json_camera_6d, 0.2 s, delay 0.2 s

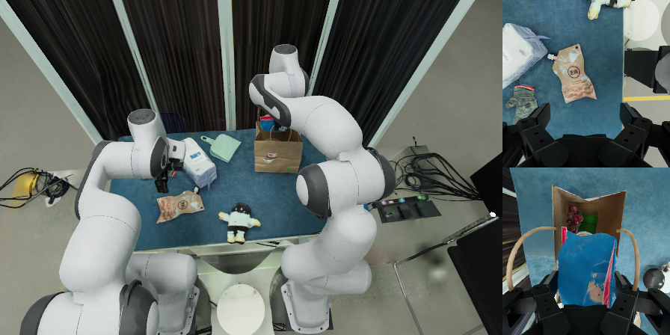R 97 -184 1173, -2 54 84, 3 84 -54, 65. L -295 43 1037, -4 54 84, 2 84 -54, 85. Camera 1220, 2 -52 -85
{"right": {"position": [0.097, -0.184, 1.173], "rotation": [0.999, -0.012, 0.031, 0.027, 0.841, -0.540], "gripper": 0.065}, "left": {"position": [-0.295, 0.043, 1.037], "rotation": [0.999, 0.001, 0.044, 0.023, 0.844, -0.536], "gripper": 0.085}}

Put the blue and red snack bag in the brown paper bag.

{"right": {"position": [0.094, -0.167, 1.200], "rotation": [1.000, -0.013, 0.025, 0.024, 0.851, -0.524], "gripper": 0.065}, "left": {"position": [-0.295, 0.043, 1.037], "rotation": [0.999, 0.001, 0.044, 0.023, 0.844, -0.536], "gripper": 0.085}}
